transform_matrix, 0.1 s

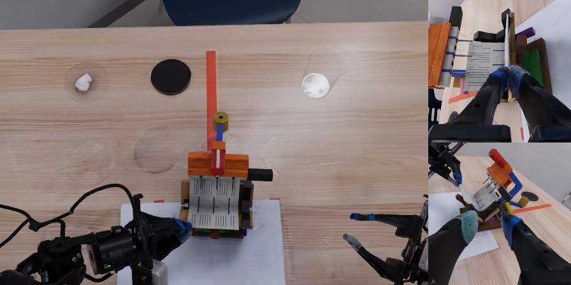R 215 -195 187, 45 89 -5, 88 -44 16, 23. L 231 40 107, 29 -89 -36, -70 6 -71, 1. Camera 125 2 814, 33 -1 -94, -3 -100 0
right matrix: -0.115 0.883 0.455 0.215 0.119 -0.442 0.889 -0.195 0.986 0.157 -0.054 0.187; gripper: 0.023
left matrix: -0.651 -0.703 0.286 0.231 -0.457 0.063 -0.887 0.040 0.606 -0.708 -0.362 0.107; gripper: 0.001

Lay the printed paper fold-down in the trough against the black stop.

right matrix: -0.115 0.883 0.455 0.215 0.119 -0.442 0.889 -0.195 0.986 0.156 -0.054 0.187
left matrix: -0.649 -0.706 0.284 0.233 -0.457 0.064 -0.887 0.039 0.608 -0.705 -0.364 0.106; gripper: 0.000
